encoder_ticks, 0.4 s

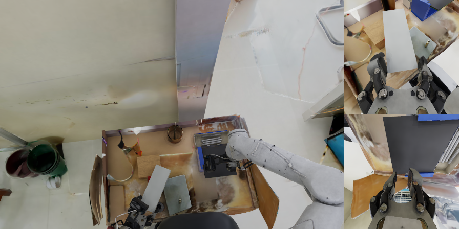R joints 18 -48 -40 -92 -15 -40 54, 386 -248 122, -13 1 -99, 99 2 -13, 30. L joints 101 -30 -40 -128 60 25 -5, 247 122 113, 68 -50 -54, -58 -81 2, 81. Camera 185 26 1280, 38 -3 -93, -8 -100 0
2254,1500,1595,1000,1880,1588,2660,30,3200,1710,1599,595,2732,2334,1988,81

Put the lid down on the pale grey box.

2261,1424,1658,970,1897,1620,2630,79,2885,1619,1588,774,2683,1854,1874,78
